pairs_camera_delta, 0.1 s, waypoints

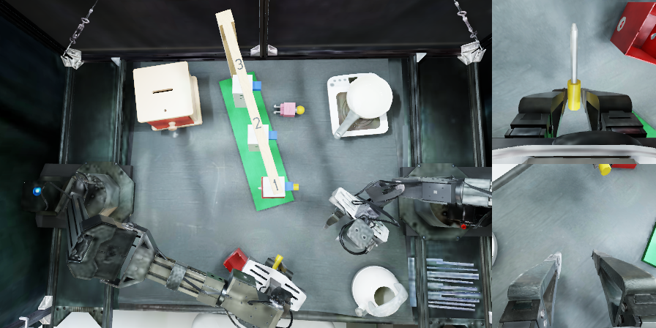R 222 173 744, -47 60 65, -72 -68 10, 35. L 78 257 754, 12 -5 99, -86 -51 8, 14. Camera 851, -5 -11 -99

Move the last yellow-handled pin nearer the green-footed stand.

R: position x=+9 y=+5 z=+10 rotation rx=-0.7 ry=+2.3 rz=-0.8 grip=-1 | L: position x=+26 y=-8 z=+6 rotation rx=-0.4 ry=+0.6 rz=-1.2 grip=-14
